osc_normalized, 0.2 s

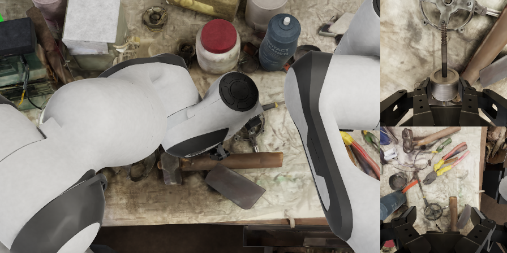R 331 -245 309, -1 -1 -100, -100 -4 1, 85. L 305 -10 76, 2 17 -99, -83 -55 -11, 41. Camera -23 -10 1244, 29 2 -96, 7 -100 0

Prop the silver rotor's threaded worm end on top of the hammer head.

[0.079, 0.069, -0.228, 0.036, -0.004, 0.089, -0.67, -0.135, -0.027, 0.000, -0.021, -0.034, 0.443, 0.98]
